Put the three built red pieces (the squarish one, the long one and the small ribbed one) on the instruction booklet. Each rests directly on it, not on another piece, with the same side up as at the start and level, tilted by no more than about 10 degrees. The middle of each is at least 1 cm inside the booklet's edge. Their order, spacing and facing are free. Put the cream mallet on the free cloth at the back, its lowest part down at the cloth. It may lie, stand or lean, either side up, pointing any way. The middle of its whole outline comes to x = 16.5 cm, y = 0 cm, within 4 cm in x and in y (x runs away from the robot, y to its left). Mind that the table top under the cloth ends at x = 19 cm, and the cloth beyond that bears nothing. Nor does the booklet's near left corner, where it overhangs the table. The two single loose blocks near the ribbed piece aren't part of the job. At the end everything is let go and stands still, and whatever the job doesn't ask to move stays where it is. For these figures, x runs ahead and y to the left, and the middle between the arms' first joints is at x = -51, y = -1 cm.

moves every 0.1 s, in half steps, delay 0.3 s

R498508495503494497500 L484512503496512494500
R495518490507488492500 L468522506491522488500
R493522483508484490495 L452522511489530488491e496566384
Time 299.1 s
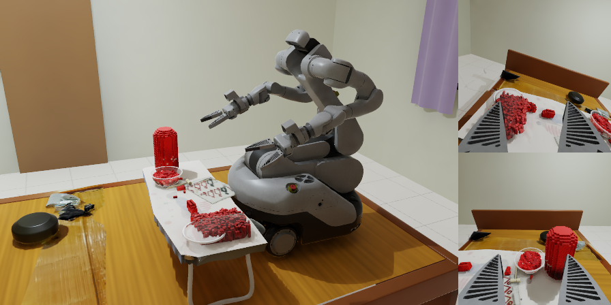C520 R468642750414539466464502593119e615619815 L523647636411535469458470586119e670600705

R492520480510484491495 L447520511489532488492e488566366
R490524481510484489493 L447528511486534485491
R488526479511484487500e400542513 L447526511486534486495
R486526480511484487494e393536515 L448526509488534487492
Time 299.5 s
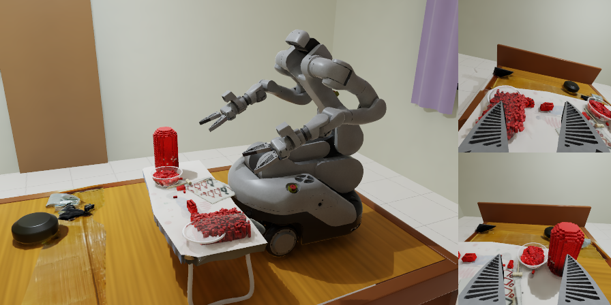C520 R467646748420545461456500590116e607624816 L517652636411541480470478593112e669609691

R482526485512486489500 L449526507488534485495
R483528483512488489494 L449526505486534485492
R484530479511488487500e391524489 L450526504486532486494
R483532477512488485492e380502517 L449526505486532485492
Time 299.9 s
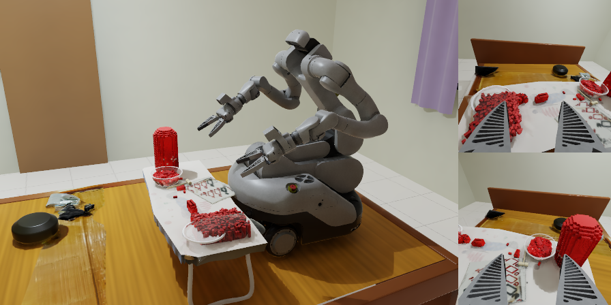C520 R466652743430556456446499584107e588632817 L508658638413550497491489599101e661619666

R478536479514490486494 L452528504486532485495
R472540482514494486492 L451526500486532485492
R473540480514498484494e395482503 L452526498486532485494
R471540479514502484491e401480499 L451524495486532486492
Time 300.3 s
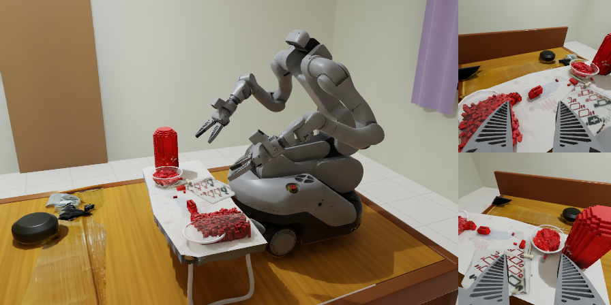C520 R465660738441567455439500579098e567635817 L499665640421560512513497599089e647620641

R462536480511506487494 L451522495486532486495
R463536478508512488491 L450520491484532486492e398432417
R469536474509514486494e384394571 L446516485483530488494e394428429
R461528490510518491492e374366570 L445512483485530488492
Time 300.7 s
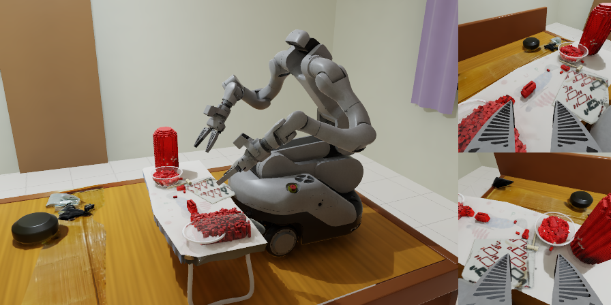C520 R463671733452578460437501578086e547631819 L490672643433570525536502593078e629613622

R440514502510524495495e379368538 L442508484485530488495
R441506494508524496493e385378506 L436504477482530490492
R436504488507526498500e385378483 L431500480484530492495
R434502487507530498494e385378466 L428496481486528493492
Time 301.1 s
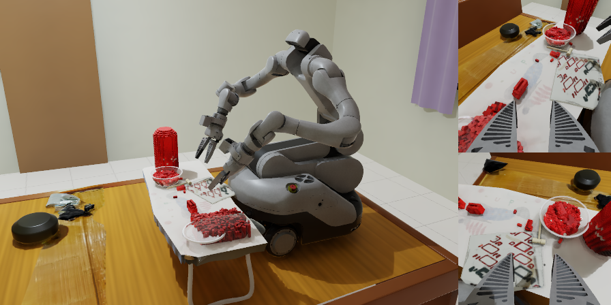C520 R464683726461586469443504582075e528616825 L483681645450580533558503581067e607601609

R435502486507534498500e388380450 L430500488488528492495
R435490492505526504500e415402457 L448490492492516497500
R433486491504524506500e429418456 L453488496492514497495
R441480481501520504500e444440455 L466510499492520493494
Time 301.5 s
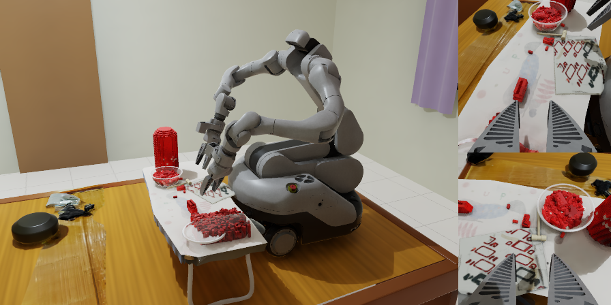C520 R464690723464590476452504588066e512600824 L475687644467588534575503566056e585595607

R463484472499514504500 L461504501493520495500
R481492481499508502500 L471498498496510499500e452466509
R493502489500506500493 L477500500497508497495e458464506
R497508497501506498493e482480479 L474494489494508498495
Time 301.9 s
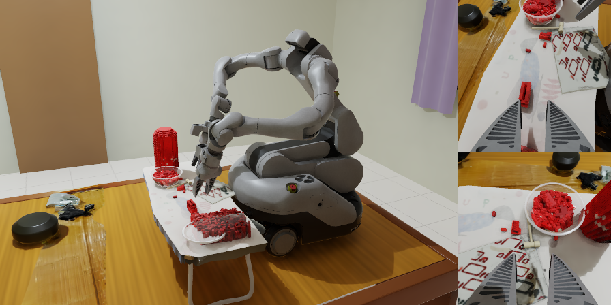C520 R456691722462591485466501594065e500588816 L468689644476591534584502555049e571592610

R497506497503506499500e481476476 L475494498496508499500
R488494487500506500500 L483502500497508497500
R493500489 L487504500497508497500e468476512
R497504497500504500500 L487502500496506499500e469472510
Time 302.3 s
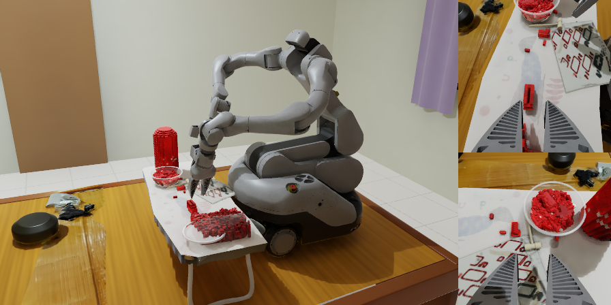C520 R455693721462592488471501596058e497585812 L464690644480592533587501549044e562587612

R499504496500506500500e482472479 L479492495497506501500
R501506496501506498500e480464474 L482494498498506499500
R486488486 L491500501
R490492492 L496500501
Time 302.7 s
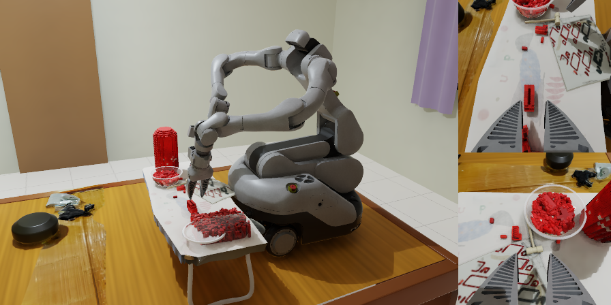C520 R455693721462592489474500596058e495584809 L462692644484594532590500544044e556584615

hold
hold
hold
hold
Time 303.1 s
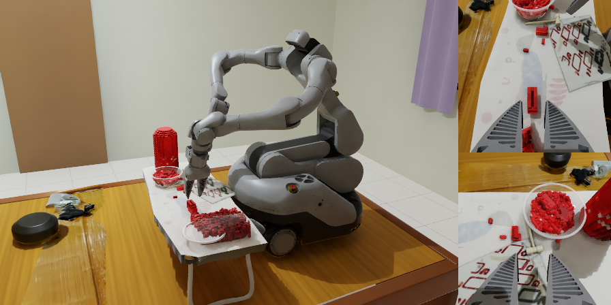C520 R454693720462592490475501597058e493580807 L461691644486594532590500543044e553583617

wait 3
R491520497500490500500 L494520504
R482540496500480500500 L488540509500496500500
R479550499502474501500 L489552513
R484554498502474501500e495500485 L492554516
R488542498503486499500e493500483 L495544515
R486522493 L497532514e484500516
R492516493 L499522508e488494511
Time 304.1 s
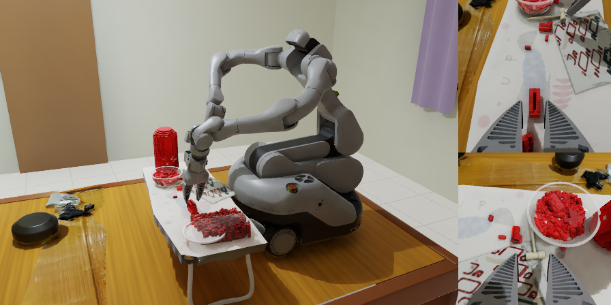C520 R450701719464592484463501593058e493580806 L459698646485594531590500544044e551586619

R501516496 L490506503
R501508496500498500471 L490502503501498503472
R503502497500498500471 L496502505502498501472
R501500496500498500488 L501500504502500501489
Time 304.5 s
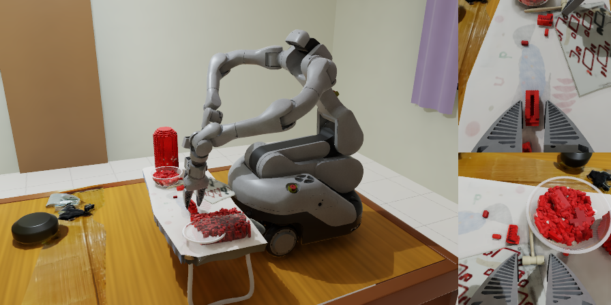C520 R448706718464592484460500592058e492581803 L459705648486594531590499544044e548587622

R501500496500498500491 L501500504502500501492
R501500496500498500491 L501500504502500501492
R503500497500498500491 L500500506503500499492
R505488491 L499488504
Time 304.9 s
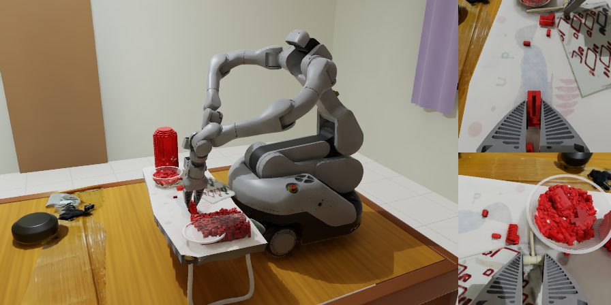C520 R448707718464592484459500591038e492581803 L458705647485594530590500544025e547587623

R508476488 L499476502
R510458484 L500458500
R513446481 L498444499
R507462487e493472495 L496460499
R499486497e495482496 L497484497
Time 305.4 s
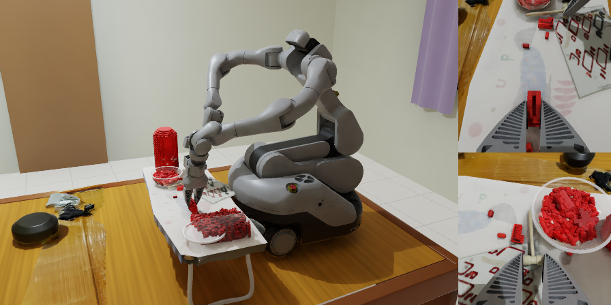C520 R449704716465592483458501591038e491580803 L458702648486594531590499544025e548586622

R496496499 L500496500
hold
hold
hold
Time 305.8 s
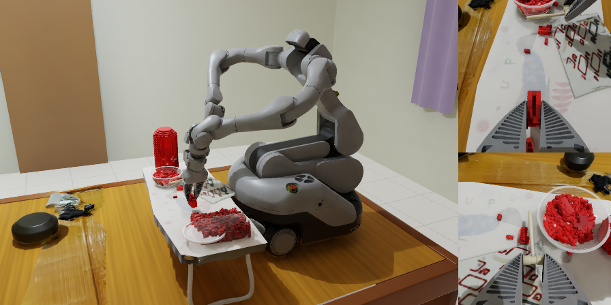C520 R451698714465592483458500591038e490577802 L458697648485594531590500544025e549583620

hold
hold
hold
hold
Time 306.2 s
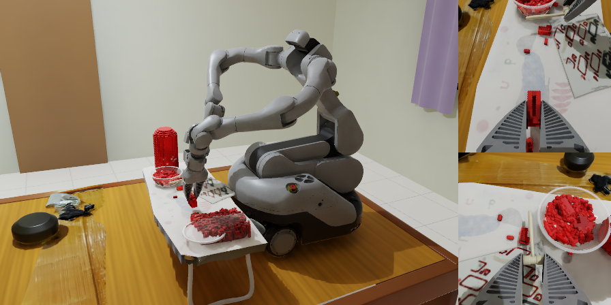C520 R451698714465592483458500591038e490576802 L458697648485594531590499544025e549583620

R491482490500488500504 L505498523500500500504
R481464481500474500500 L511498546
R473460475499468502500 L516500563
R470466477501470503500 L520504569
R474474478502474501500 L519504566
R473480475502476501500 L519504566
R471484473501476503500 L520504571
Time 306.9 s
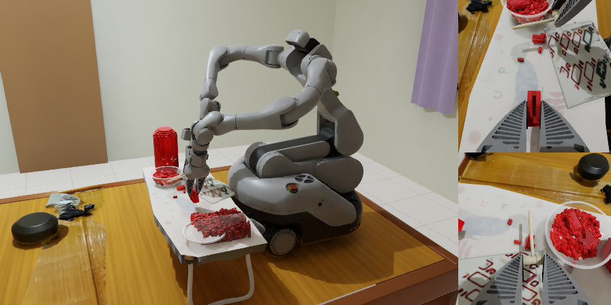C520 R447692709468592477444501583038e489572801 L460695658485594531590500544025e550584619

R473486469501474503500 L520504575
R483492481500484500500 L513504547
R481494481500484500500 L513504547
R476496472502476501500 L515506558
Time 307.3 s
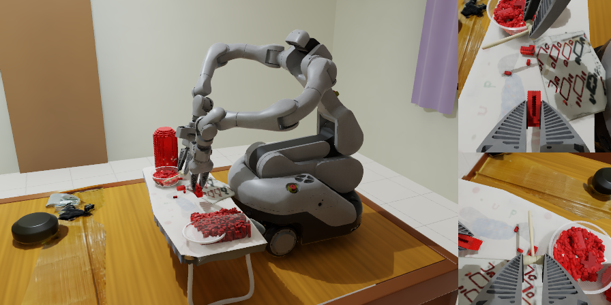C520 R442689704472592472431501572038e488568797 L463695671485594531590500544025e550587620

R471496468502474501500 L520506575
R467504463502470501500e494518456 L519512572
R462514459502464501500e496528446 L520518571
R472536465503464499500 L517522555
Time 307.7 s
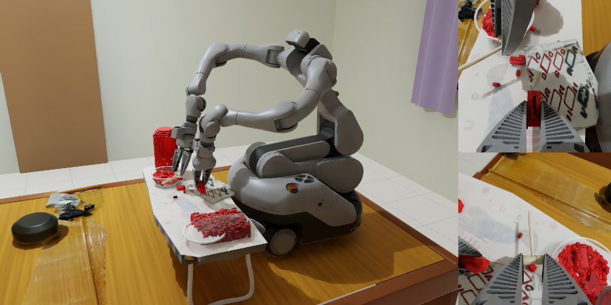C520 R437688699476592468421501561038e487568791 L466695682485594531590500544025e549589622

R477548469503464499500 L511524540
R486558478500464500500 L505524521
R491562482500464500500 L503524510
R499556491501474498500 L501520503
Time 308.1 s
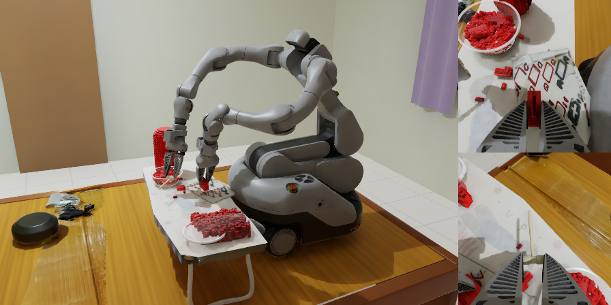C520 R430691691484592464408500540038e486573781 L469698694485594531590499544025e548594626

R505546493500484500500 L500518500
R507538498500492500500 L499512497497500501520
R506530500 L499508496497500501520
R504522501 L499506496497500501513
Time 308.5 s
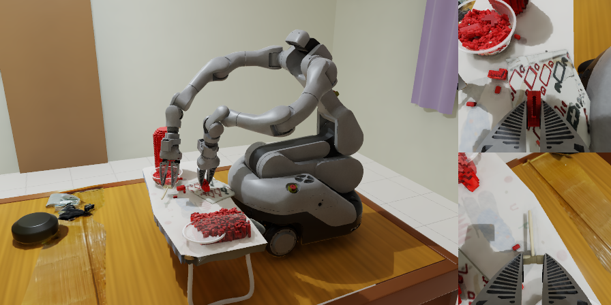C520 R427701688492592461402500520038e488582772 L470701696486594532590499544025e547596628

R503518503 L501506498
R503512503502500501519 L503490492
R505506504502500501519 L505476487
R502504505502500501512 L506454472
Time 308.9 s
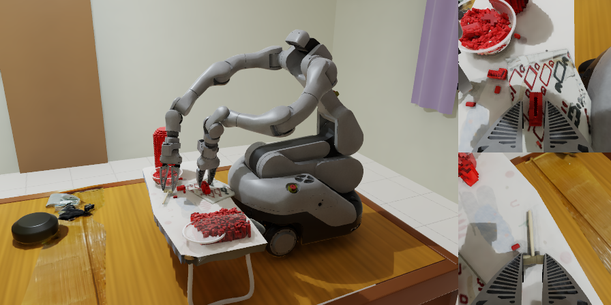C520 R427705688493592460402500518038e490587769 L469702696485594532590499544042e547596628

R497502508 L504440463
R497502508 L502456471
R499494508 L498478457496494499505
R501484509 L499490438495490496505e504468482
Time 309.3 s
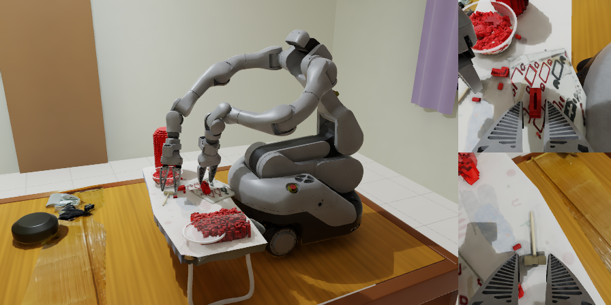C520 R428706687493592461401500517055e490587769 L471696693485594531590500544042e549593625

R499480510 L495490430495490496500e504466482
R502472513 L487492421492490497500
R504464518 L489496424493492495500
R503460520e491472537 L491498425493492495500
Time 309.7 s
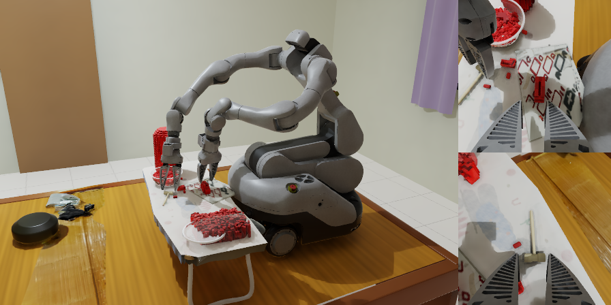C520 R428704689493592461401500517055e489585771 L472691683486595528588499547046e550588621

R504466518503494499500e493478525 L487498421492490497506
R508474520506488500500 L489500422492490497506
R509476516506486500500 L491500425492492497500
R514480514506484500500 L489498422492492497505
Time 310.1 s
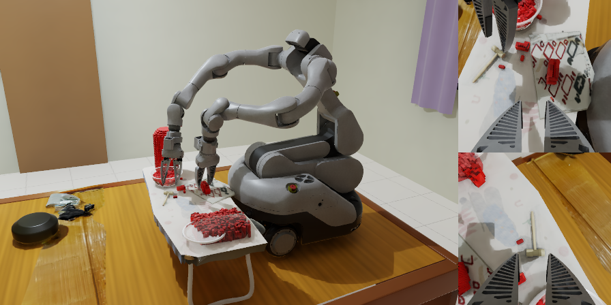C520 R430698692494592462401500516055e487579776 L470691669488596523585498553047e551583618

R514488515508480501500 L490498420493490495500
R518490509508480501500 L489498422495490496500
R517492506508480501500 L489498424494492498500
R521496507508480501500 L491502423492492497500
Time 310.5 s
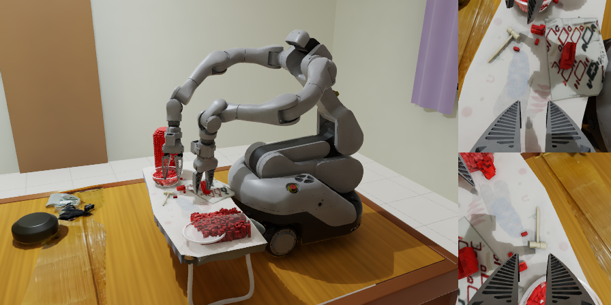C520 R432695696497594466400499506055e486575777 L469691654489598518581498558052e551580617

R519498507508480503500 L492502425492492497500
R521500507508480501500 L492506427492492497506
R519502507506482500500 L494508434493492495506e487482508
R513502505504484499500 L494508445495494496500e484482509
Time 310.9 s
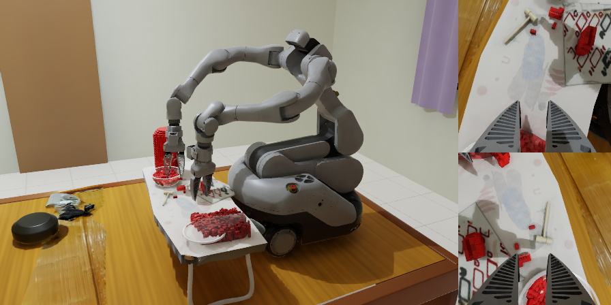C520 R435694700501596472400499493055e486572776 L468691640491599514577498563053e551577617

R513502505504486499500 L489500458497496501500
R508500501502492501500 L492500476
R508502501504492501500 L497504480498496499500
R507504505504490499500 L498504476
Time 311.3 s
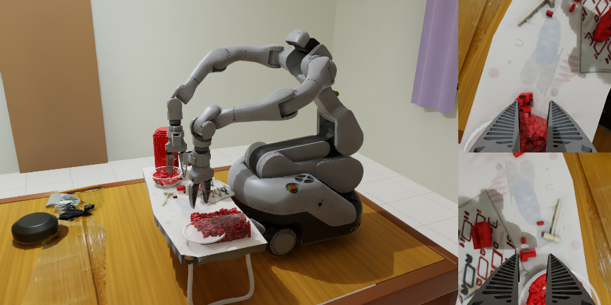C520 R438695702503597477402499482055e486571775 L467693627493599510574499567058e548574618

R509502503504490499500 L498504480498498499500
R509504503502492501500 L498502482e489486507
R510504501502492501500e501508503 L497502484496498499500e488486509
R504502501502492501500e500508500 L489494483
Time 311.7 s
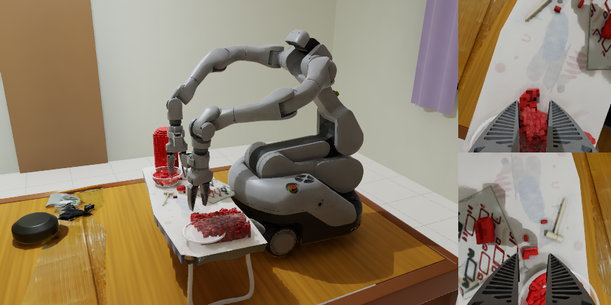C520 R438695703504598480403499476055e486570774 L467694623493599509573499569058e548574619

R509506503 L494498487
R509506505503494499500 L497500484
R509504503503494499500 L497502484498498499500
R507502498 L498500489
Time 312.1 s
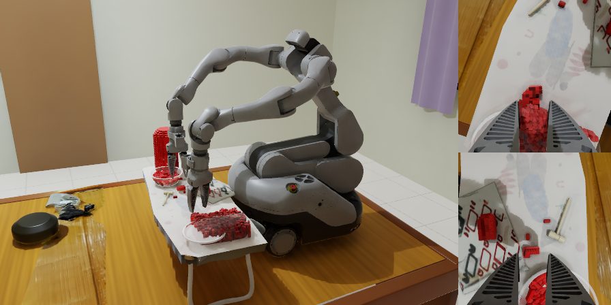C520 R439695704504598482404499472055e486571774 L467694621494600507572499569058e546572620

R504502499 L499500496
R504504499 L499500496
R506504500 L499500496e495490502
R506502500 L499500496
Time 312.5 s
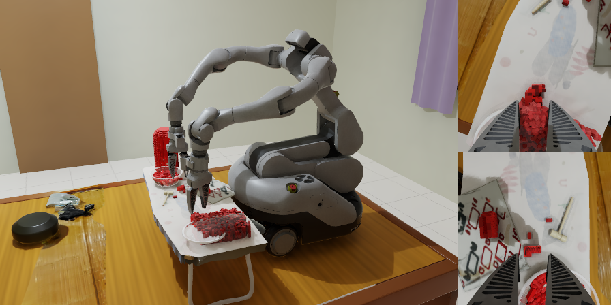C520 R440695704505598483405500470055e486571773 L467694619494600507571499570058e546572620

R504502499 L492494497
hold
hold
hold
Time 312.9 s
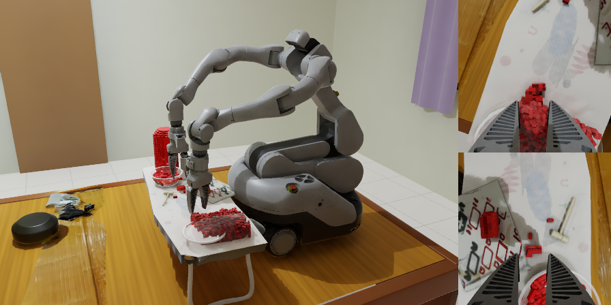C520 R440696704505598483405500470055e486571773 L467694619494600506571500570058e545571620

hold
hold
hold
hold
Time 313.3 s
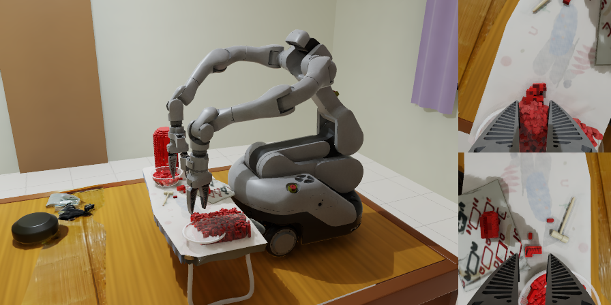C520 R440696704505598483405500470055e486571773 L466694618494600506571500570058e545571620

R503518499 L493514514505500504509
R504536495500496500500 L484528528511498510509
R505544493 L490546522510498508508
R506544494 L500558513507498505505
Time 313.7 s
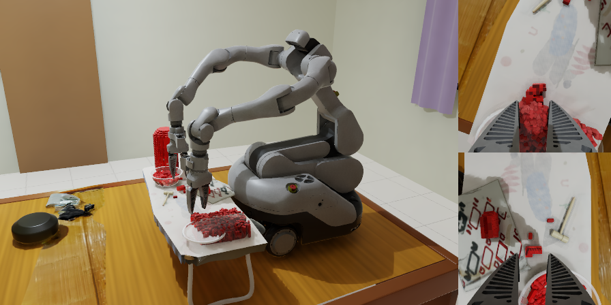C520 R440696704505598483405500470055e486572773 L466695619493600507571500570059e545572620

R506534496 L500548511
R504526495 L504536508
R500516494 L500524506
R500512494 L501518504
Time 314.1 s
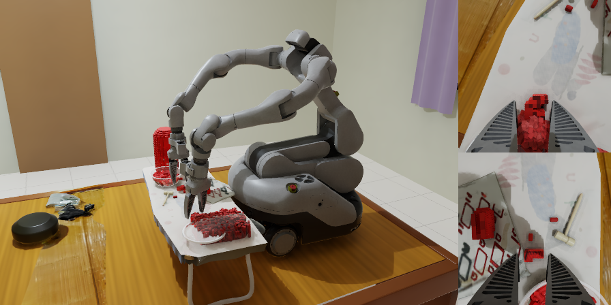C520 R441704703506598483405500468055e487578771 L463702622487598512570500571068e546577620

R502506494500500500471 L501510504500500500471
R502500494500500500471 L501504503500500500471
R501498496500500500488 L501502503501500498487
R499498497500500500490 L501502503501500498491
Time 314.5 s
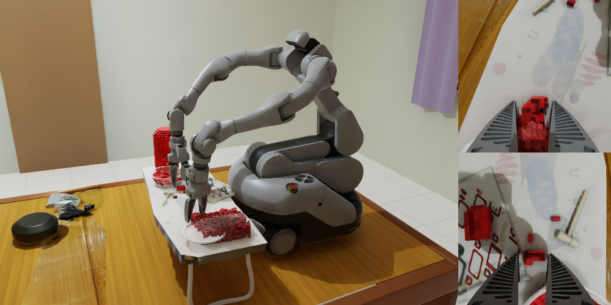C520 R441708703506598484405500468047e488581769 L463707623487598513570500571060e545579622

R499498497500500500490 L502502501500500500491
R499498497500500500490 L504502501500502500491
R501492498 L495498507
R501484498 L484496516
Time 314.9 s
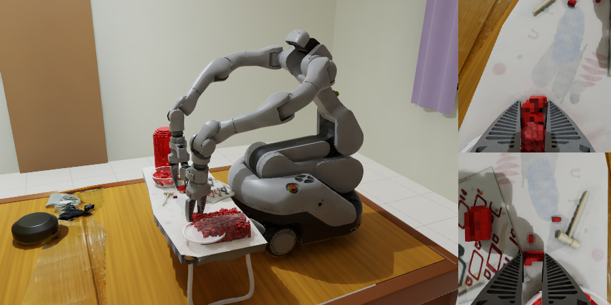C520 R441708703506599484405500468037e488581769 L463707623488598513570500571050e545579623

R498474499 L474490525
R494470500 L472486524
R492476497 L482488515
R494472498 L485468512
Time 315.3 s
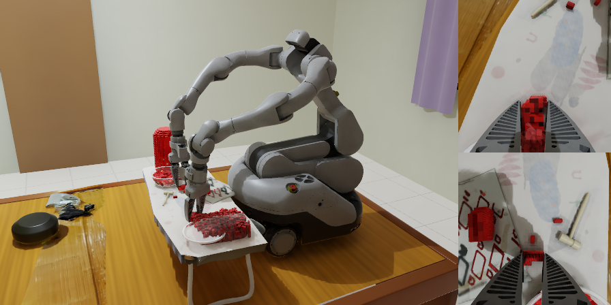C520 R442706703506599484406501467037e488580769 L461707626488598513571499571050e543579624

R498464499 L483446513
R496472499 L484458509
R494486498e499498510 L491482501
R496496499e499506508
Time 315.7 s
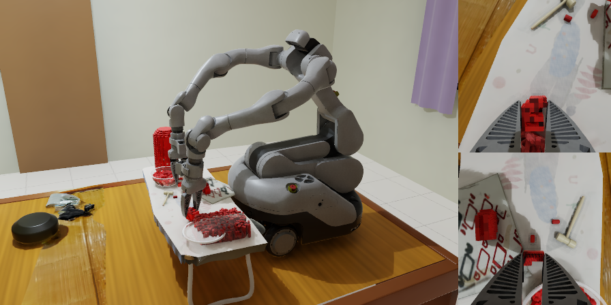C520 R442702703506599484406501467037e487576770 L457702630488598513571499571050e541578627

R500502506
R501502504
hold
hold
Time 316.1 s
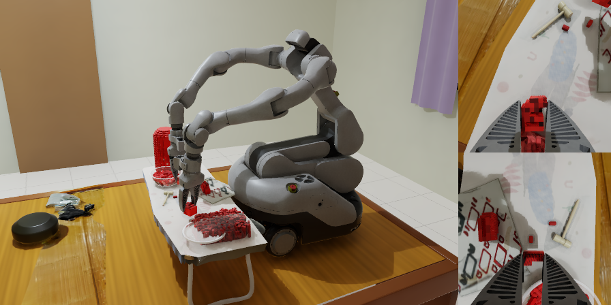C520 R441699702506598484406500467037e487575771 L456698631488598513571499571050e540575627

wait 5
R509498505500512500504 L512500521500502500504
R519498513500522500500 L521498541500506500500
R520496516497522501500 L530498559500508500500
R516496514499520502500 L534500567502508501500
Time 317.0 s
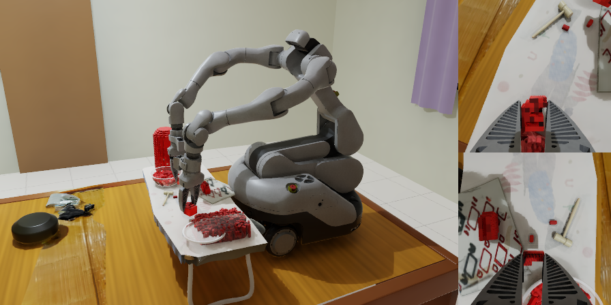C520 R442699703506599484405500469037e487574772 L456698631488598513571500571050e541575626

R513496511500518500500 L533502563503508499500
R512498508500518500500 L534502561503508499500
R513498511500518500500 L534502567502510501500
R515498512500518500500 L535502570502510501500
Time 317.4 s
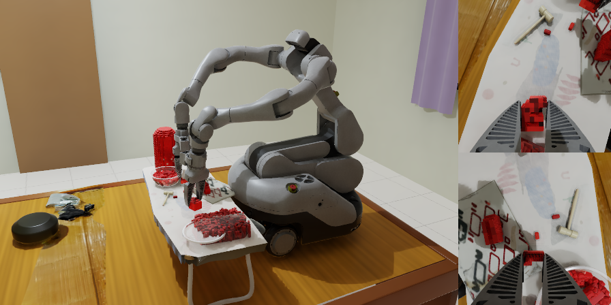C520 R446699706503598483401500483037e486571777 L461697641488599513575500567050e544576622

R513500511499518502500 L537502570501508498500
R513502511499518502500 L537502570501508498500
R515502512500518500500 L536502572503510499500
R515504512500518500500 L538504573503510499500
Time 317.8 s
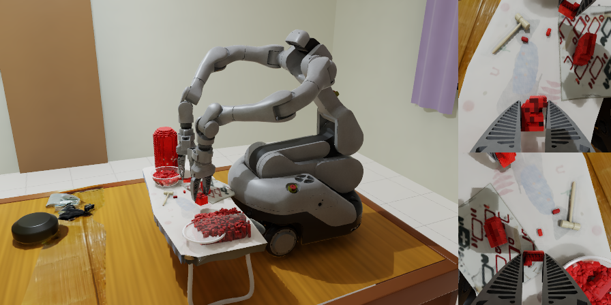C520 R449700708501598483400500496037e486571781 L468697653489599513579501562050e546577621

R517508512500518500500 L538504573502510501500
R517508512500516500500e503520520 L535504570502510501500
R517512512500514500500e503522520 L533512563503510499500
R521520518501514498500 L531516562503508499500
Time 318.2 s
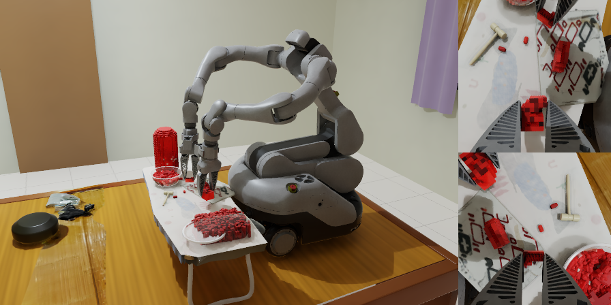C520 R452700710498598482400500509037e486571784 L474698666490599514582501557050e547580621

R515520512501506498500 L527520550503506499500
R509516505 L521522537
R504514501 L514520522e493504508
R501512498 L507518515e491498507
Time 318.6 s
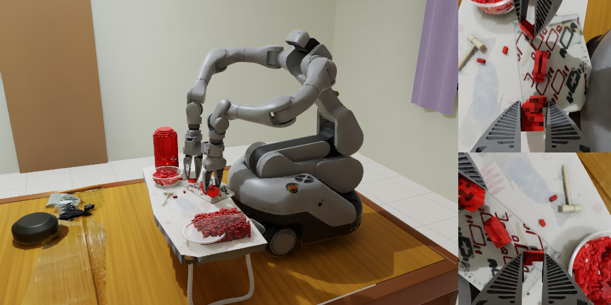C520 R455702712497598483402500519037e487574788 L479700677491598514586501552050e546584623

R498510499 L498512506
R498510499 L496508505
R498506499499500502517 L502506507500500500521
R498504499499500502517 L502502505500500500521
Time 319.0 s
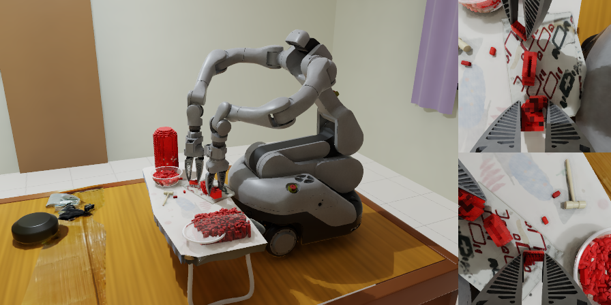C520 R456704712497598483402501519037e487576788 L482704681491598515586500551050e546585624

R501502498500500500511 L505502504501500498514e496488501
L504500506e494484500
R502486501 L496480501
R504472506 L501470498
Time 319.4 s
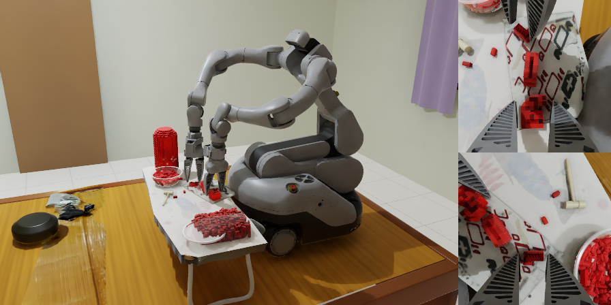C520 R455705712497598483402500519052e487576788 L482705681491599515586500551067e545585624

R499446515 L510448491
R495428521 L512434483
R487424531499500502531 L514432473500500500516
R485428537500500500531e507470545 L514434467500500500516e520434469
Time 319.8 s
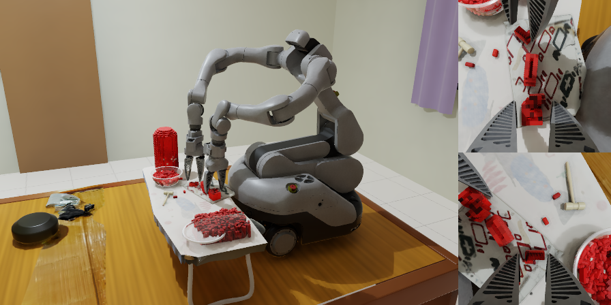C520 R456702713497598482402500519052e487574789 L482700680491599515586500551068e545581623

R486456527502502501517e505488527 L512460479501500498509e511450481
R494486511 L496482488
hold
R498496499
